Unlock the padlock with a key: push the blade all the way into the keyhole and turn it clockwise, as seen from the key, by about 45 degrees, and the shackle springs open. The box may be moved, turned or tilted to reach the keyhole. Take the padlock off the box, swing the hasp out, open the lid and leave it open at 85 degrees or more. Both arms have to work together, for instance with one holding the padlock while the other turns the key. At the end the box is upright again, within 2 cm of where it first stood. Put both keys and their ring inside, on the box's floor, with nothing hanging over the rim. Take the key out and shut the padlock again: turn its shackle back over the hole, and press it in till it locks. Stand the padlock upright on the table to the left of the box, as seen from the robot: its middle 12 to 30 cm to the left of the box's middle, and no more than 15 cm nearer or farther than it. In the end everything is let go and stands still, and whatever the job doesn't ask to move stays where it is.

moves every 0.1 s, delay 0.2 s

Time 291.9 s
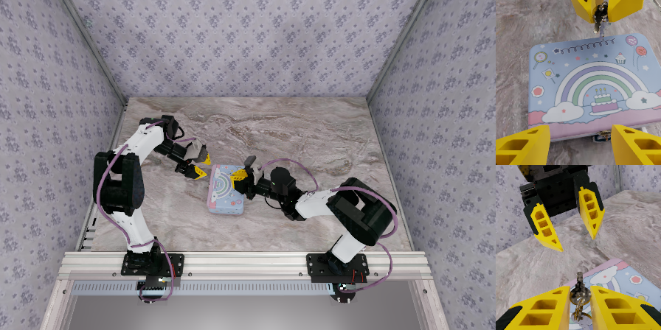C560 R486698356413516547550525583013 L459706365579560483478500402043

R549514498497519486490 L477535486497495487500
R545514498497518486490 L484532487498496488500
R546517499497518486490 L494535488500495488500
R547520498496518485490 L501538488502495488500
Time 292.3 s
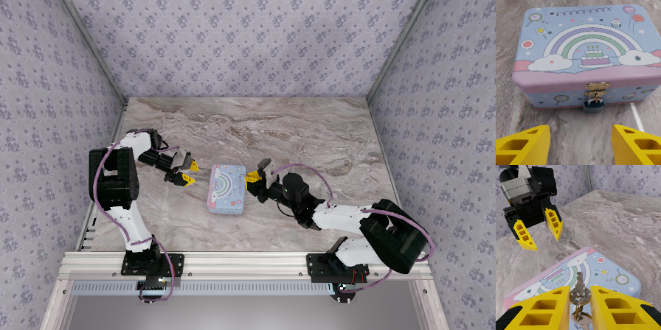C560 R499695354423522561564519574013 L449716363584552486485498401043

R548522498496518485490 L505541486501494488500
R551520498496519485490 L504529492501495491500
R552520499496519485490 L503515497502496494500
R550521499496518485490 L502503500503497495500
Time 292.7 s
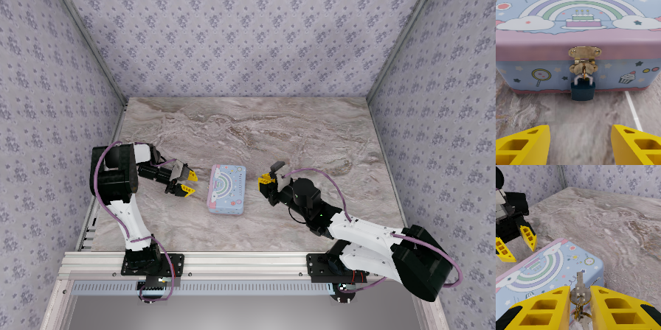C560 R511694353435527571576513564013 L449728358588545489489498401043

R537523499495514487490 L502501497500498495500
R532524499495512487490 L502500494498498496500
R529523499495511488490 L502500493497498496500
R528518499496511490490 L501501494497499497500
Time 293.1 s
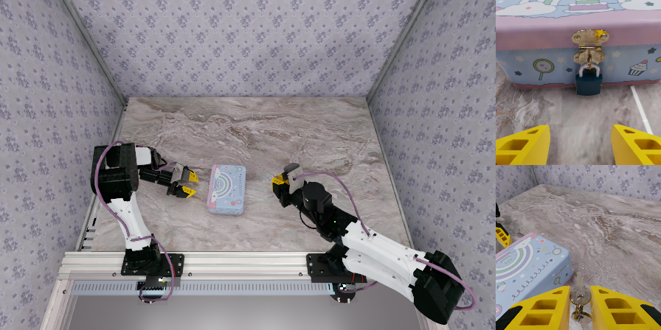C560 R521695352447532579584507554013 L449729360589544492490503401043

R526515499497510492490 L501500496
R523514500497509492490 L501500498
R521513500498508493490 L501501497
R519512500498507493490 L500501497
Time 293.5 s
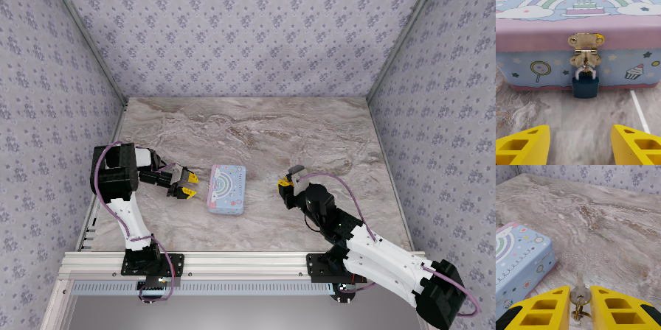C560 R527696351454535582588504547013 L450729359590542493491502400043

R518511500498507494490 L500501497
R518511500498507494490 L500500498
R516510500498506495490
R512509501499505495490
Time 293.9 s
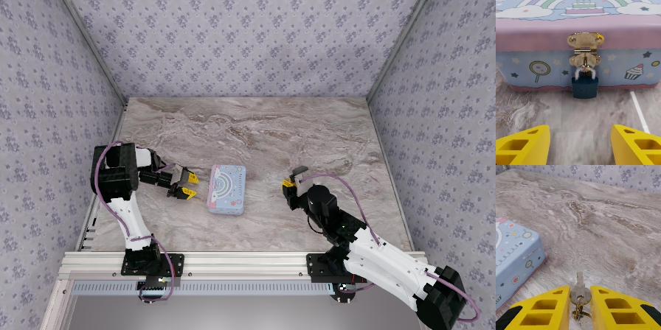C560 R531697351459537583590501544013 L450729359591542493491502400043

R509509501499504496490
R508509501499503496490
R507509501499503497490
R507508501499503497490
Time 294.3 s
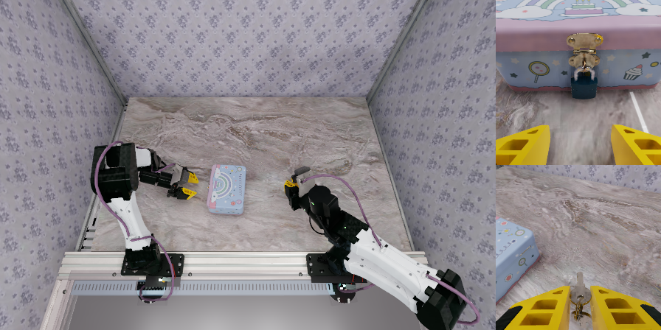C560 R532697351461537584591500542013 L450729359591542492491501400043

R506508501499503497490
R504505500499502498490
R503503500
R501502500
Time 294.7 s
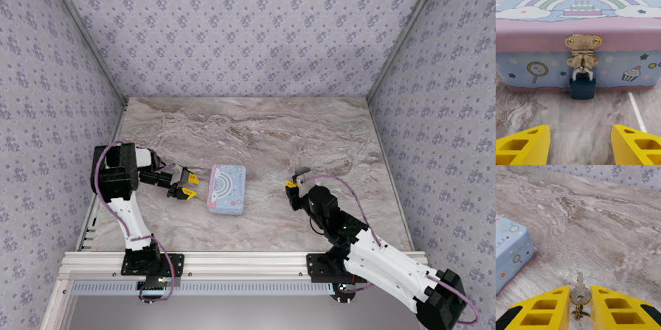C560 R533699351464539585592498540013 L450729358591541492491500400043

hold
hold
hold
hold
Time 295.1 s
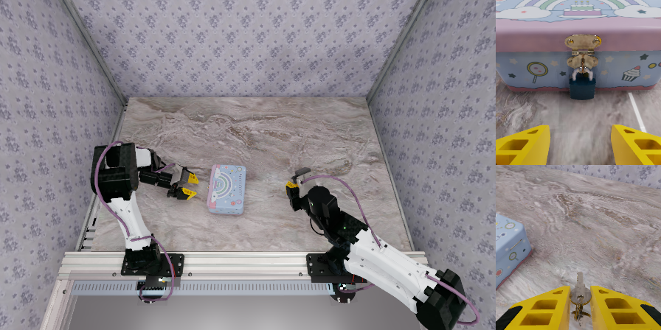C560 R534699351464540585592498540013 L450729358591541492491500400043

L506505499
L513509498500500499500
L518513497
L522514499
L517509504503499498500
L515506507504498498495
L515503508504497498495
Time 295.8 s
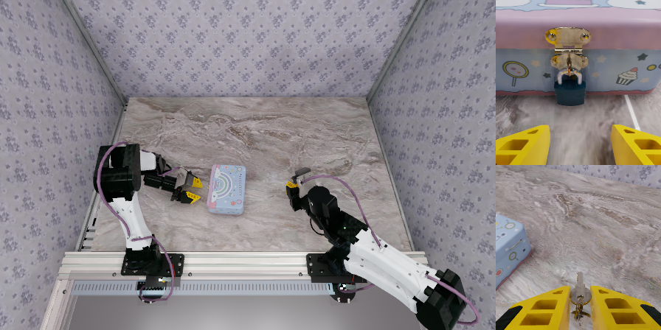C560 R534699351464540585592498540013 L454733355590542489489497401043

L514502506503498498500
L514499506504499498500
L512500507505499500500
L511500506505500501500
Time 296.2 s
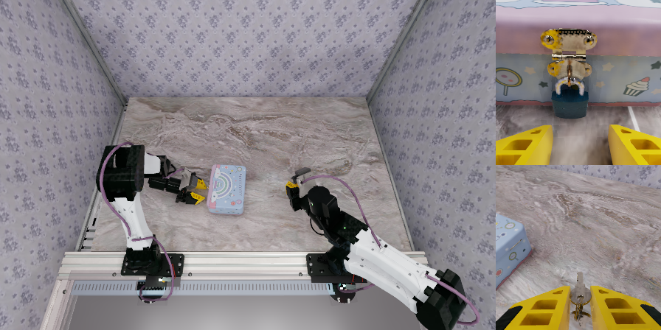C560 R534699351464540585592498540013 L458734356592539491491497400039

L511500505504500502500
L511500504504500503500
L510500503504500503500
L509500503504500503500
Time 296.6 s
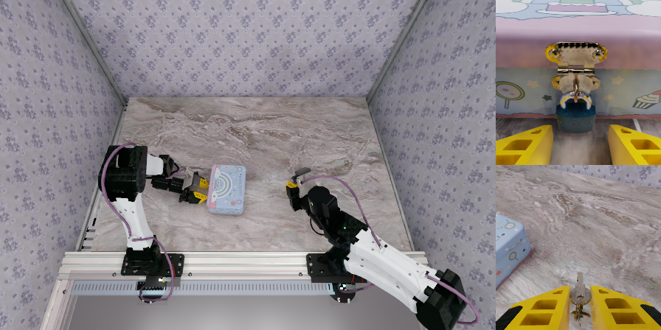C560 R534699351464540585592498540013 L460734356592537492492498400039

L506500504504500503500
L504500503504500504500
L503500503504500504500
L503500503504500504500
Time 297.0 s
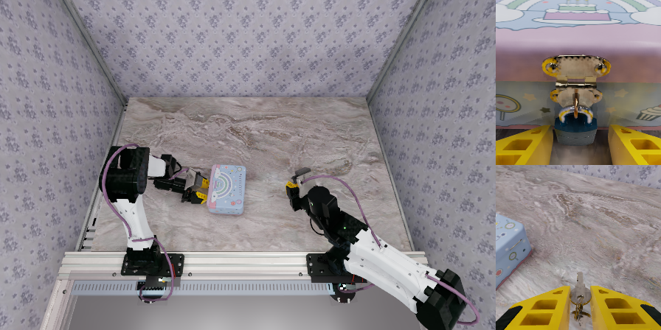C560 R534699351464540585592498540013 L462734356593537492492498400039

L503500503504500504500
L502500503504500504500
L502500503504501503500
L501500503503500502500
